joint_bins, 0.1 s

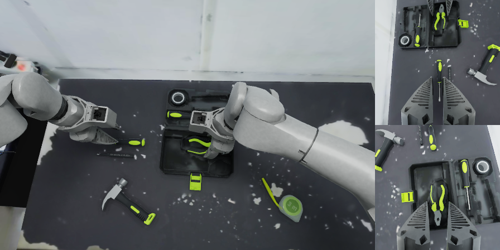R joints 9 -20 -90 -77 27 -63 55, 557 -3 52, 3 17 -99, 98 -18 0, 61. L joints -29 58 117 -81 -25 11 -62, 579 296 95, 9 -22 -97, -99 6 -11, 32. Camera 330 56 808, 37 1 -93, 1 -100 -1

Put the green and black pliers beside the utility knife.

127 129 128 130 128 129 128 132 128 128 128 128 128 128 128 70
